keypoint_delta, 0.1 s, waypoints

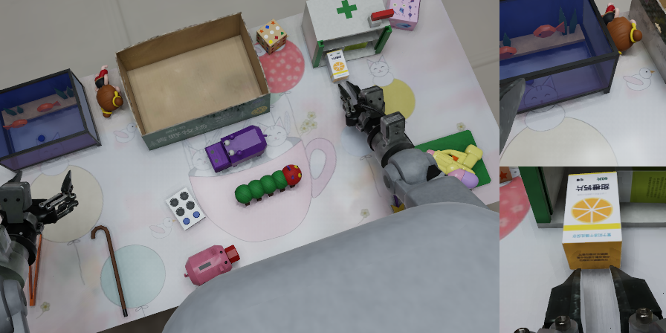R 217 1200 467, -32 50 80, 93 0 37, 19. L -373 988 216, -1 59 81, 100 -1 2, 88. Camera 1221, 0 97 22, 100 0 0

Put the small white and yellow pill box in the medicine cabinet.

R498501510506502502498502498
